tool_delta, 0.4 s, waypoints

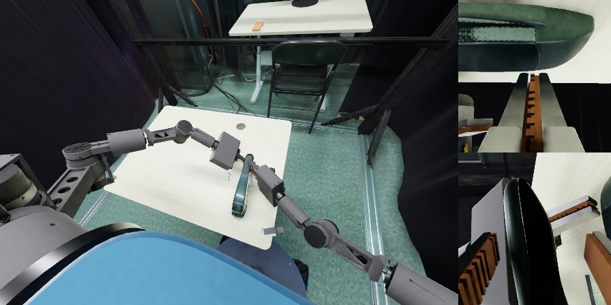R 9 546 285, -51 20 84, 11 98 -16, 45. L -12 586 330, 75 62 -23, 30 0 96, 0. Base. Head 27 60. Camera 624, -12 83 55, 99 15 0

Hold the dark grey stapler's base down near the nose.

R499499506500500500499 L500500503 B500500500 E499500
